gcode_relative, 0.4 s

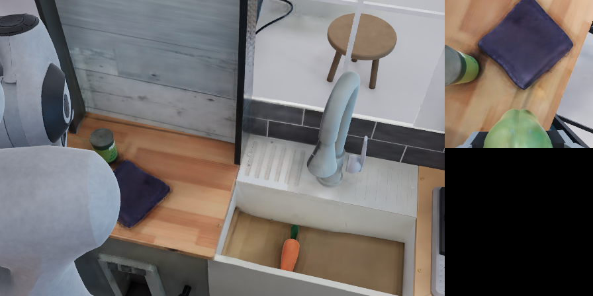R 255 107 221, -4 -2 -100, -91 -40 4, 43. Camera -229 -294 949, 62 16 -77, 25 -97 0

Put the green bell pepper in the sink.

G91 G1 X0.2 Y0.4 Z0.2 A0.0 B0.0 C0.0 S37.8
